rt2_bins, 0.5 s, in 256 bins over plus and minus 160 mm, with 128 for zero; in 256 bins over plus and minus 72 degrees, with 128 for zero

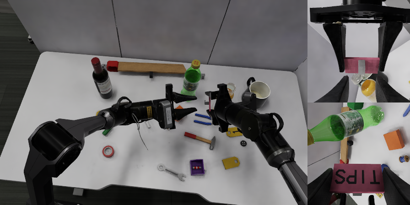R 373 -144 247, 61 39 -69, -68 -18 -71, 53. L 361 -86 244, 28 -96 -4, -69 -17 -70, 32. Camera -4 -7 938, 46 5 -89, 12 -99 0

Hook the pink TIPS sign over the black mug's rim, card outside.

0 128 128 128 128 128 128 148 124 137 129 128 128 128 172
